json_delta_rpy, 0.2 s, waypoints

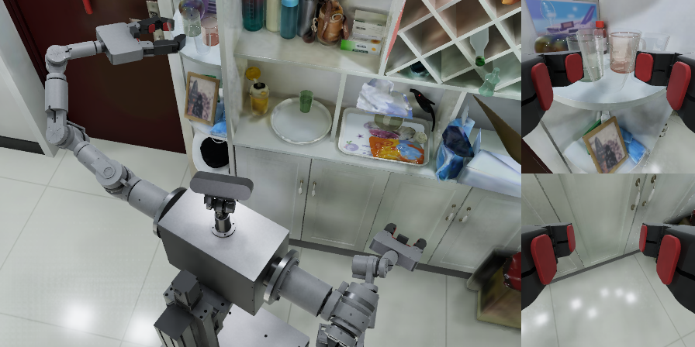R 715 -414 -522, 76 -2 -65, -2 -100 0, 106. L 689 643 63, 87 -46 -18, -47 -88 -4, 53. Base. Head 22 28. Camera -462 -468 1315, 49 32 -81, 54 -84 0

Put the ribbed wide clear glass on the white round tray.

{"right": {"position": {"x": 0.4, "y": 0.6, "z": 0.4}, "rotation": {"roll": 0.1, "pitch": 0.1, "yaw": 0.1}}, "left": {"position": {"x": 0.2, "y": -1.3, "z": -0.1}, "rotation": {"roll": -0.1, "pitch": -0.2, "yaw": -0.2}, "grip": 0.40}, "base": {"forward": -0.1, "left": 0.0, "turn_left": 0.0}, "head": {"pan": -0.2, "tilt": -0.2}}
